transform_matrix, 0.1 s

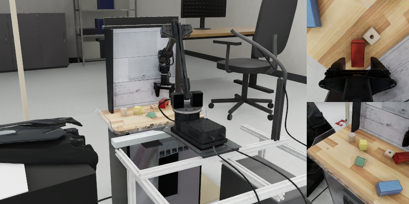R 364 -118 55, 1 0 -100, 72 70 1, 51. Camera -836 561 436, 85 -44 -29, -46 -89 -1
matrix: -0.697 0.717 0.013 0.364 0.717 0.697 -0.001 -0.118 -0.010 0.008 -1.000 0.055; gripper: 0.051

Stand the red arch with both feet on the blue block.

matrix: -0.701 0.713 0.009 0.363 0.713 0.702 -0.010 -0.117 -0.014 -0.001 -1.000 0.049
